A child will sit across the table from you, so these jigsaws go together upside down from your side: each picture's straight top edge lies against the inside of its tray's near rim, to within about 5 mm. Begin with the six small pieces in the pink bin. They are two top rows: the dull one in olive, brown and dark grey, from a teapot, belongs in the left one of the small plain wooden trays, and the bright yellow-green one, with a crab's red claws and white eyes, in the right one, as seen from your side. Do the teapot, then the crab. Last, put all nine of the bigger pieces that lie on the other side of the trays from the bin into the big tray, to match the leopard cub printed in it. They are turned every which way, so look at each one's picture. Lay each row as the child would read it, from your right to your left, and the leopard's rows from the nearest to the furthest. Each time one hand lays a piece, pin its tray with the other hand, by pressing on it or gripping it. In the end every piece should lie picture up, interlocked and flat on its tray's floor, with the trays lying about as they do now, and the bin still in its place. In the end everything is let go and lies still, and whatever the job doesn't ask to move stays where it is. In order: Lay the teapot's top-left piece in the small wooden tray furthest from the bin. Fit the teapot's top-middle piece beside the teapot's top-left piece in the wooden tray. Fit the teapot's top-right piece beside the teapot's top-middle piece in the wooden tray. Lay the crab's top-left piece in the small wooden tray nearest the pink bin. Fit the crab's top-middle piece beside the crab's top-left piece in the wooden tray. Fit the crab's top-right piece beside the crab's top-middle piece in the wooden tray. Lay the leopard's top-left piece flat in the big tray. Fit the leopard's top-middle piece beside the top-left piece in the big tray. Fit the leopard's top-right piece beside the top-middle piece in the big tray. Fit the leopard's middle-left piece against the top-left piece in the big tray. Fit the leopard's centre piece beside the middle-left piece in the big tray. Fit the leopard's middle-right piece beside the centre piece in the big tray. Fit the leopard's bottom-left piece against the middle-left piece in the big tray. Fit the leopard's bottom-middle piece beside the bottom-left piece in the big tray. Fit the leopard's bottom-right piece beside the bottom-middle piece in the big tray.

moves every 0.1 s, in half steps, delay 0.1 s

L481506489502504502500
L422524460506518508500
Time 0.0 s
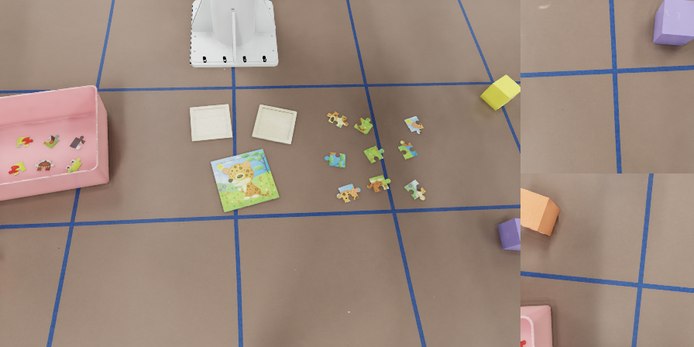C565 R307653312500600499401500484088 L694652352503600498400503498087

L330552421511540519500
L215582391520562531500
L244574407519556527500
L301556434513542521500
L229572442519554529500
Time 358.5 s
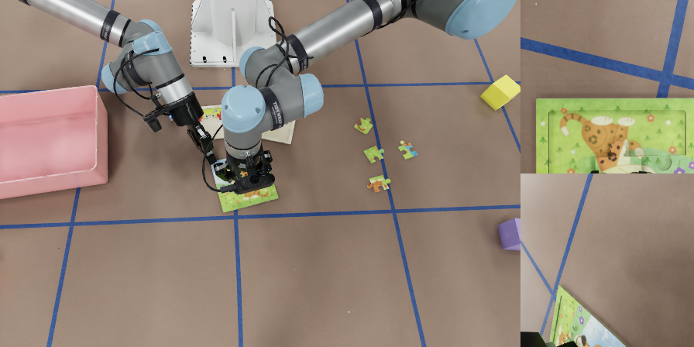C565 R478700348541571443459571558000 L497701337500600500404500471038

hold
hold
hold
hold
hold
hold
hold
hold
L502500500
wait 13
L500500498500502500490
hold
hold
hold
hold
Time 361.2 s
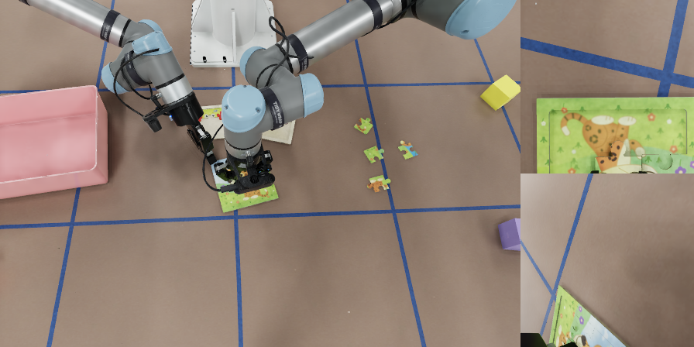C565 R478700348541571443459571558000 L497701337500600500404500471038

hold
hold
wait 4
L500500500500500500514
L500500500500500500513
L500500500500500500513
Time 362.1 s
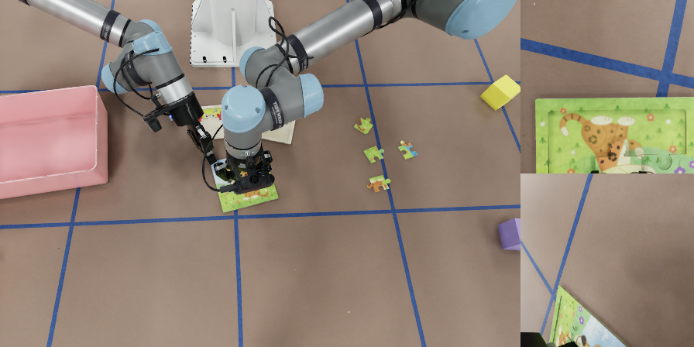C565 R478700348541571443459571558000 L497701337500600500404500472038

L500500500500500500513
L500500500500500500512
hold
hold
hold
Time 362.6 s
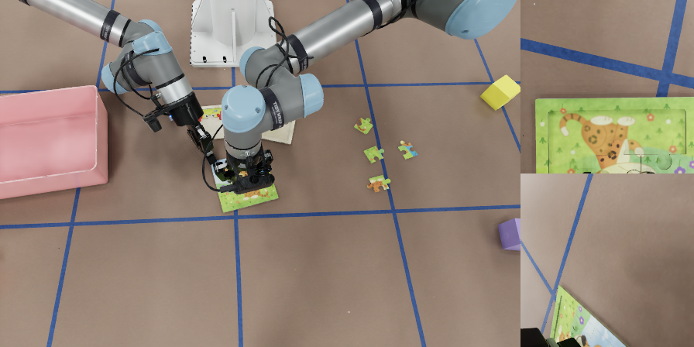C565 R478700348541571443459571558000 L497701337500600500404500472051

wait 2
L508492500
L528470501
L558436503
L592402509500502500500
L621370518
L641348529
L646342540500504500500
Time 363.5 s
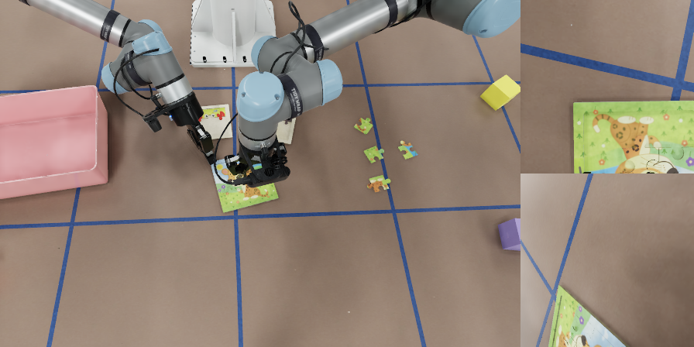C565 R478700348541571443459571558000 L506690338500600500404500472051

L636352545
L610382542
L574420532
L547454520
L525476511
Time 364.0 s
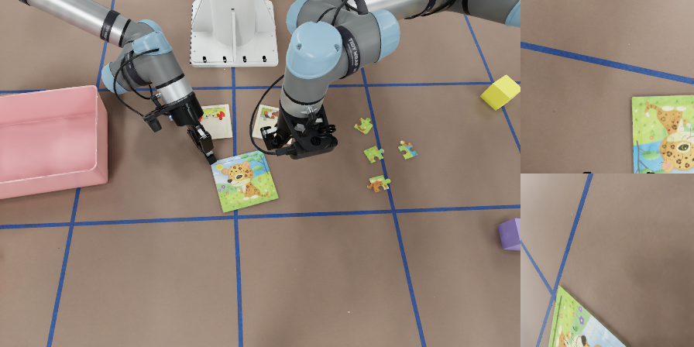C565 R478700348541571443459571558000 L524670343500600500404500473051

L514490505
L508496502
L506498502
hold
hold
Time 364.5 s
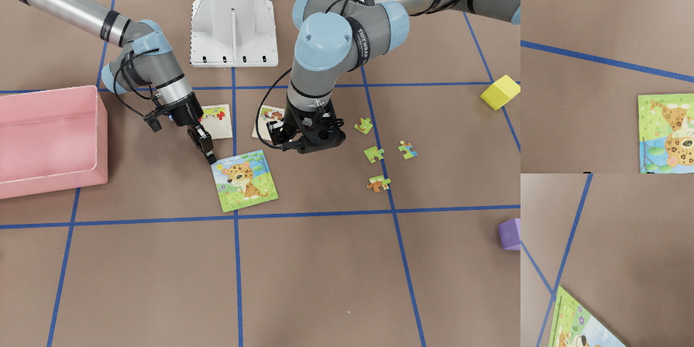C565 R478700348541571443459571558000 L526668344500600500404500474051

hold
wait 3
L514512499
L562544501500498500500
L632584507500496500500
L713624519500492500500
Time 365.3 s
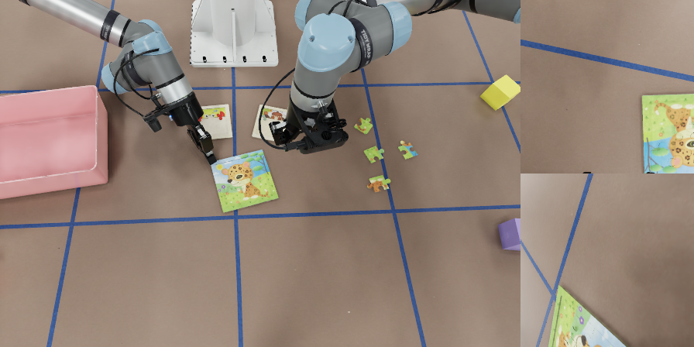C565 R478700348541571443459571558000 L529670345500600500404500473051

L689608520500492500500
L744620537500490500500
L685586531500492500500
L736592554500490500500
L772590576500490500500
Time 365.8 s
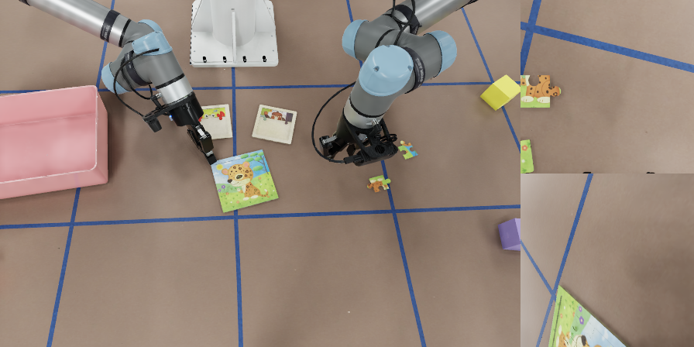C565 R478700348541571443459571558000 L559686348500600500405500470051

L727570566500492500500
L742562580500492500500
L722546583500492500500
L686532576500492500500
L633520557
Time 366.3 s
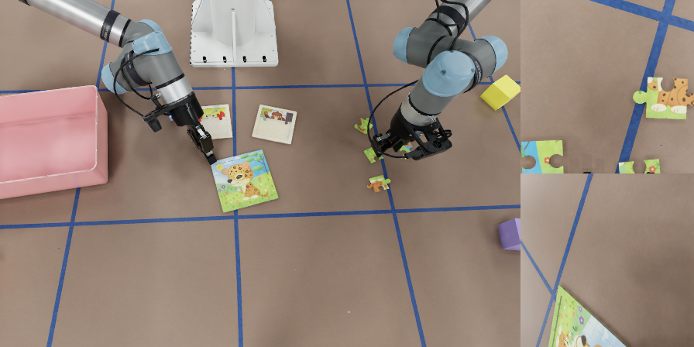C565 R478700348541571443459571558000 L595697358500600500406500465051

L582510536
L543504520
L520502509
L506500502
hold
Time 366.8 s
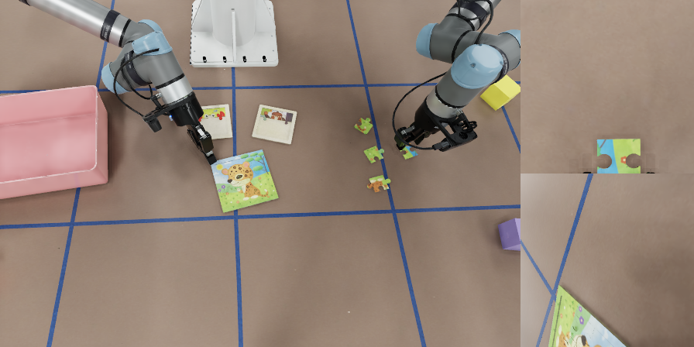C565 R478700348541571443459571558000 L609699364500600500407501463051

L492498498
L490500495
L492500496
L492500498
L496500498
hold
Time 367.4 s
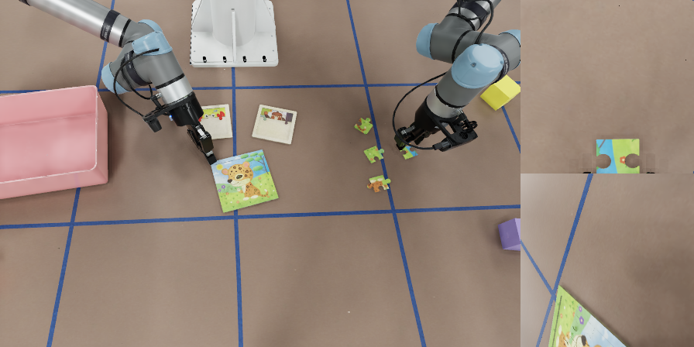C565 R478700348541571443459571558000 L608699364500600500407500463051

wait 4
L504508498
L507518490
L509522486
L505518486
L503512488
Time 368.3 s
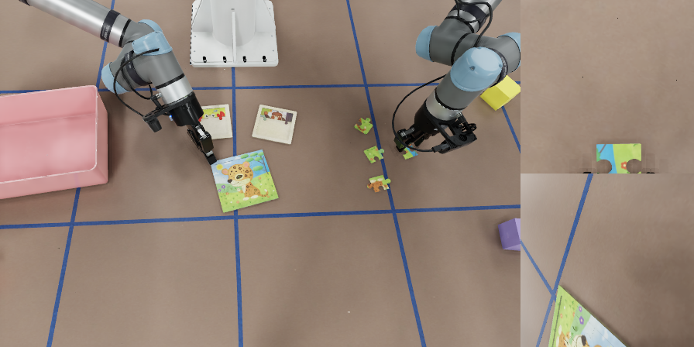C565 R478700348541571443459571558000 L609701363501600500407501463051

L500506492
L500502494
L500500496
L500498496
hold
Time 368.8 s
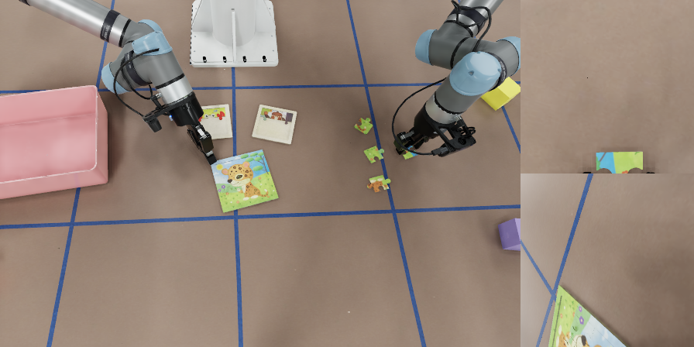C565 R478700348541571443459571558000 L609702362501600500407501463051

hold
hold
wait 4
L500500500500500500460
L500500500500500500460
L500500500500500500460
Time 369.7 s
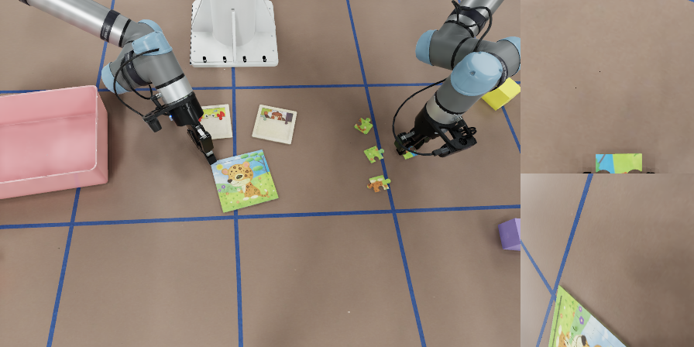C565 R478700348541571443459571558000 L609702362500600500407500463051

hold
L500500500500500500462
L500500500500500500462
L500500500500500500462
hold
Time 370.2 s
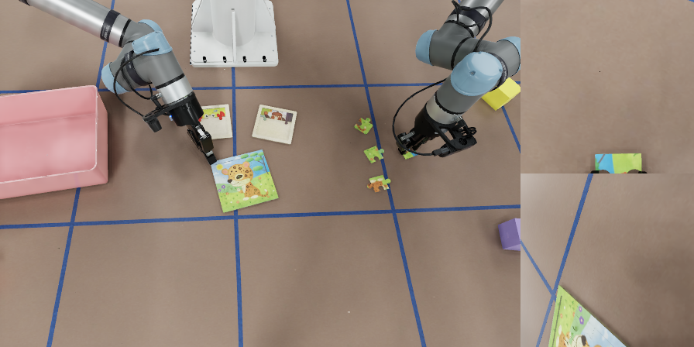C565 R478700348541571443459571558000 L609702362500600500407500463038

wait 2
L486490495500494500490
L449466483500478500490
L401430471500456500490
L358392463500434500490
L334364461500420500490
L335356468500420500490
L365376477500432500490
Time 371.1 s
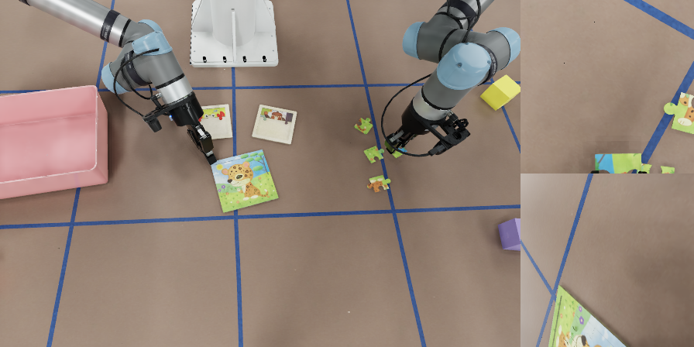C565 R478700348541571443459571558000 L594691358500600500418500442038

L409412487500452500490
L446446493500470500490
L472470497500484500490
L486486499500492500490
L494492500
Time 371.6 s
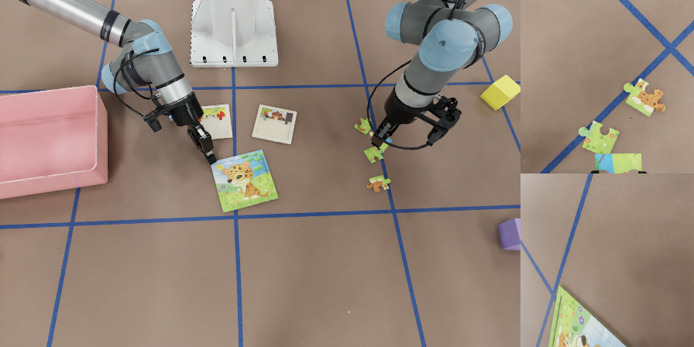C565 R478700348541571443459571558000 L581678356500600500435500424038

L498496500
hold
hold
hold
hold
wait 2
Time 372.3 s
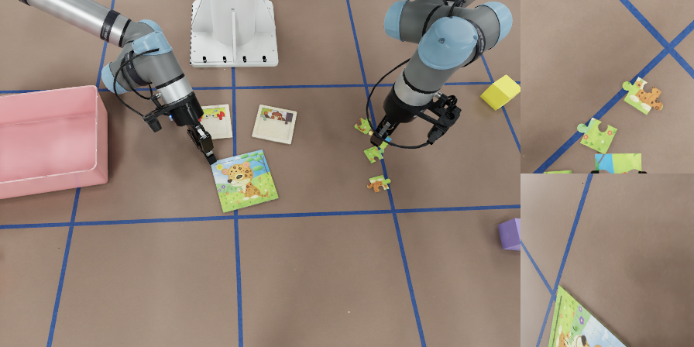C565 R478700348541571443459571558000 L580677356500600500436500423038

hold
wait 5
L494502498
L482510491500492500490
L463520482500484500490
L437534471498472500490
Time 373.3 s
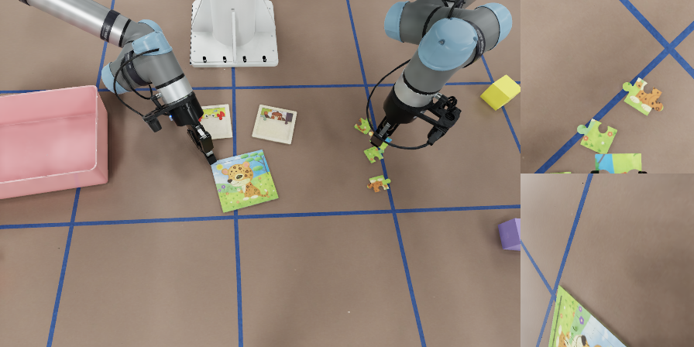C565 R478700348541571443459571558000 L580678355500600500436500423038

L410546461498462500490
L384556454498450500490
L358562449500442500490
L337566446500434500490
L318566447500428500490
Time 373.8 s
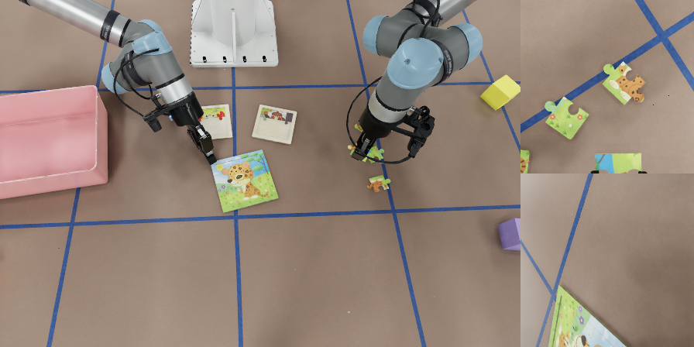C565 R478700348541571443459571558000 L566685349501600500454500411038

L304562450500426500490
L296556456500424500490
L292548463500424500490
L293540471500426500490
L301532480500430500490
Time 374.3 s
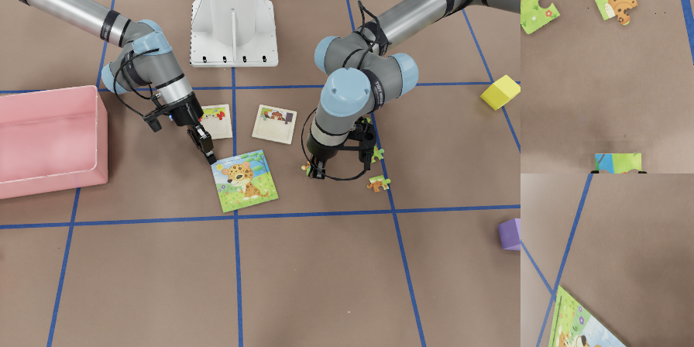C565 R478700348541571443459571558000 L538694341501600500491500400038

L316524489500436500490
L338516494500446502490
L366510497500456502490
L400506501500468502490
L434504503500480500490
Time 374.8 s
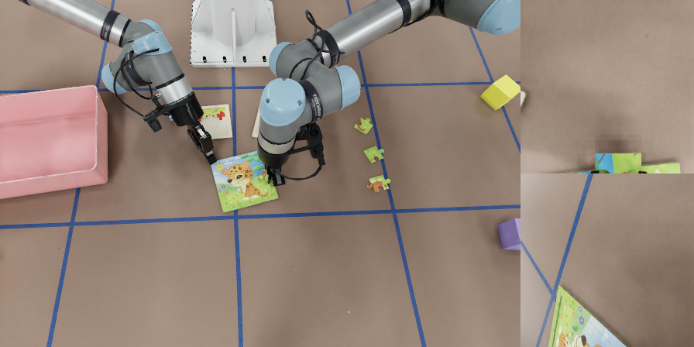C565 R478700348541571443459571558000 L513698339500600500523500403038

L460502502500488500490
L478502503500494500490
L488500503
L492500504
L494500504
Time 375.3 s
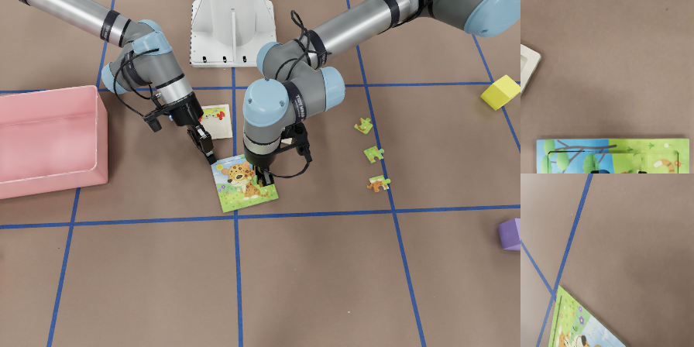C565 R478700348541571443459571558000 L507698339500600500529500404038

L496500502
hold
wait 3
L500504500
L500514500
L500520500
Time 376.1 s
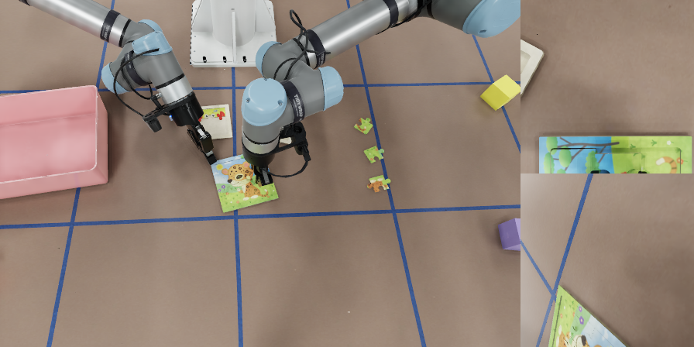C565 R478700348541571443459571558000 L506698339500600500529500404038

L498518500
L498512500
L498506500
L500504500
hold
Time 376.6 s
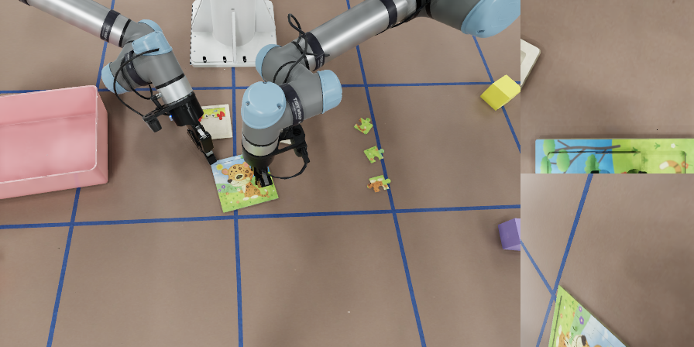C565 R478700348541571443459571558000 L506700339500600500529500404038

hold
hold
L500500500500500500514
L500500500500500500514
L500500500500500500514
L500500500500500500514
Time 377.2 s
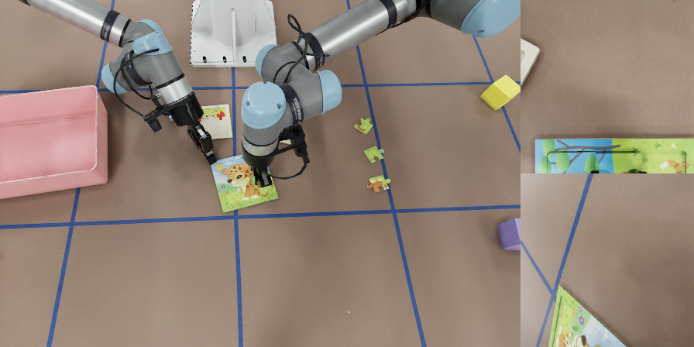C565 R478700348541571443459571558000 L506701339500600500529500404038

L500500500500500500512
hold
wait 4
L498470498
L496408496
L498344498
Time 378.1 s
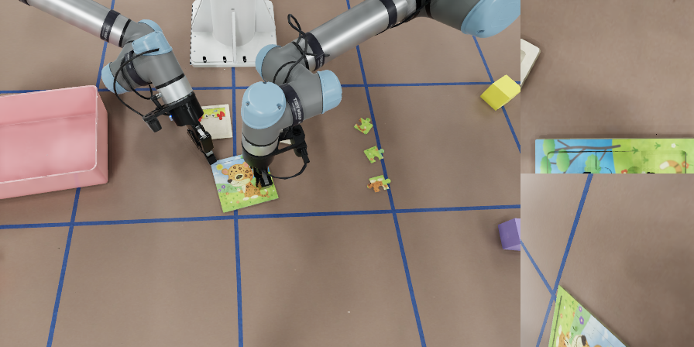C565 R478700348541571443459571558000 L506700340500600500529500404051

L502326498
L504360498
L506406500
L506448500
L506474498
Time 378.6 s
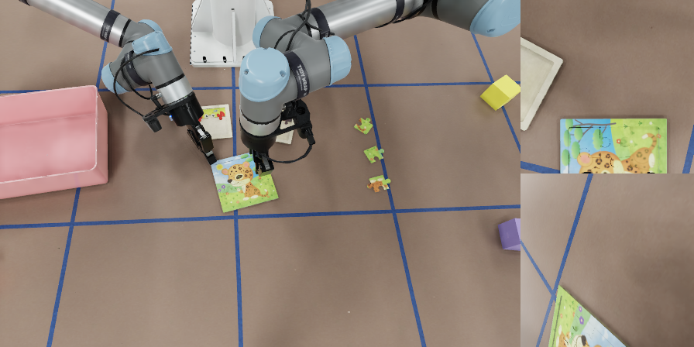C565 R478700348541571443459571558000 L505680340500600500529500404051

L504486498
L504492498
L504496498
hold
hold
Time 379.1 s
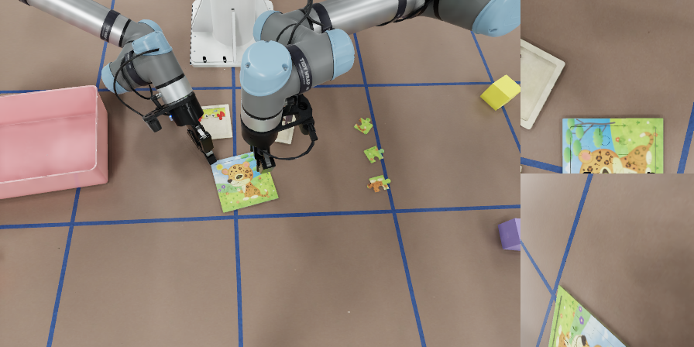C565 R478700348541571443459571558000 L506677340500600500529500404051

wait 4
L516510501500498500500
L562534503500496500500
L632566511500492500500
L707592523500490500500
L683580521500490500500
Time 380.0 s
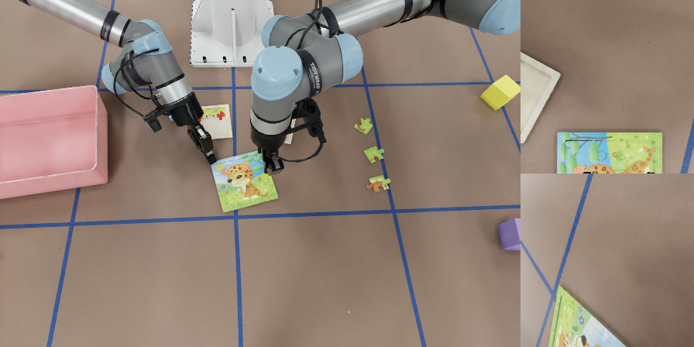C565 R478700348541571443459571558000 L510680340500600500530500405051

L732586536500490500500
L768582554498488500500
L720564547498490500500
L745556563498488500500
L747544573500488500500
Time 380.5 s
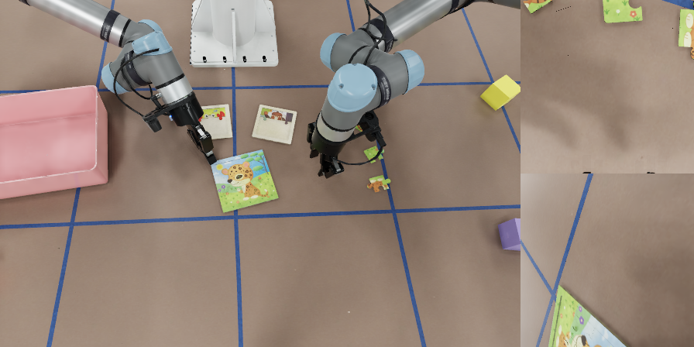C565 R478700348541571443459571558000 L548694345500600500536500407051

L693530560500490500500
L681520561500492500500
L638510551500494500500
L594504537
L559500523
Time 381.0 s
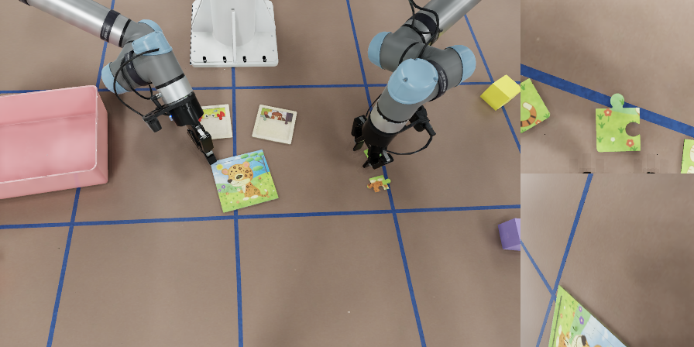C565 R478700348541571443459571558000 L577699354501600500540500408051

L529500512
L514498505
L504498502
hold
hold
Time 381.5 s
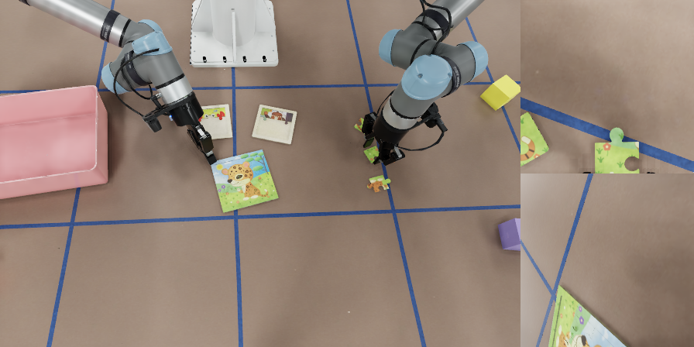C565 R478700348541571443459571558000 L583700357501600500541500409051

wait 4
L504506502
L512516505
L516522507
L516522507
L512518507
L508512504
L506508504
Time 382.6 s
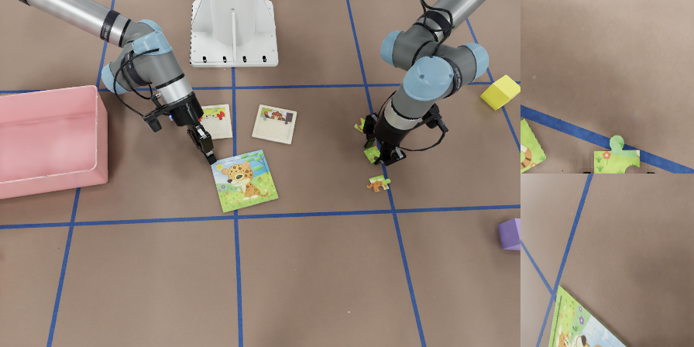C565 R478700348541571443459571558000 L584701357500600500541500409051

L504506504
L502502502
hold
hold
hold
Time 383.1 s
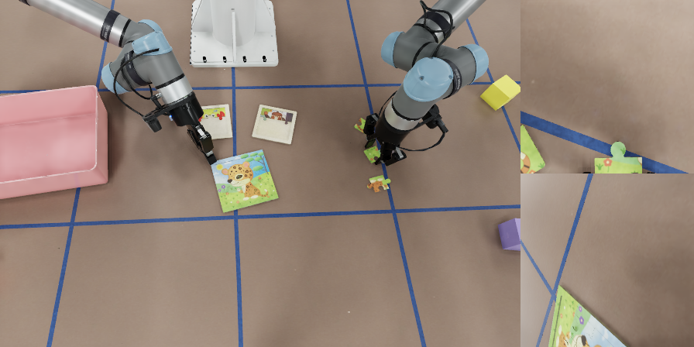C565 R478700348541571443459571558000 L585702358501600500541500409051

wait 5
L500500500500500500460
L500500500500500500460
L502502500500500500460
hold
L502502500500500500462
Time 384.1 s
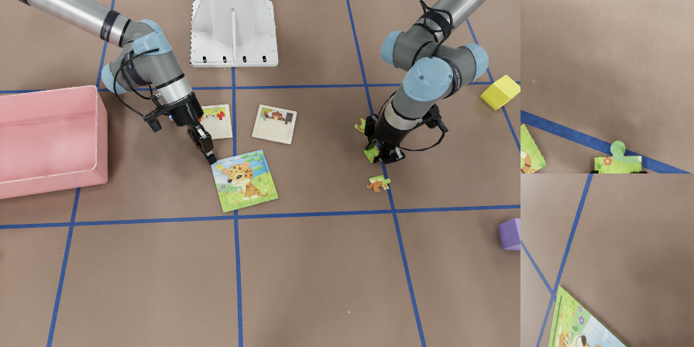C565 R478700348541571443459571558000 L585702358501600500541500409038

L502502500500500500462
L502502500500500500462
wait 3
L502500500500502500490
L502496500500510500490
L502488500500520500490
L500480500500534500490
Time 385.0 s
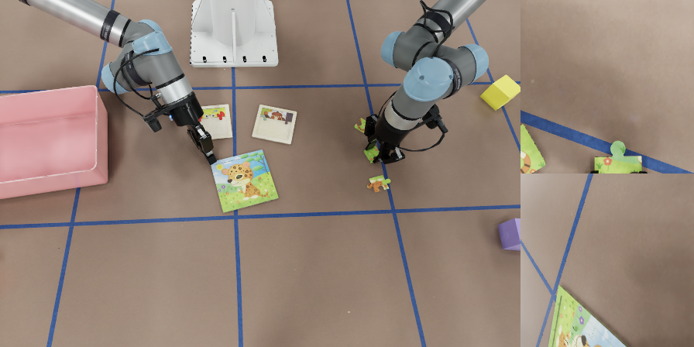C565 R478700348541571443459571558000 L585702357500600500540500408038

L500472500500548500490
L498464500500560500490
L498458500500570500490
L498454500500578500490
L498450500500584500490
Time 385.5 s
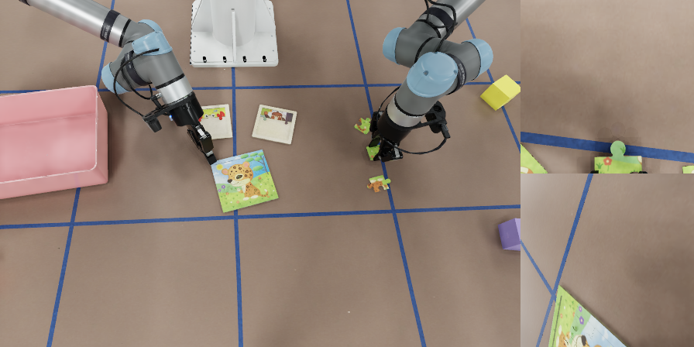C565 R478700348541571443459571558000 L585698357500600500515500401038

L498450500500586500490
L498450500500586500490
L500452500500582500490
L500454500500576500490
L500460502500566500490
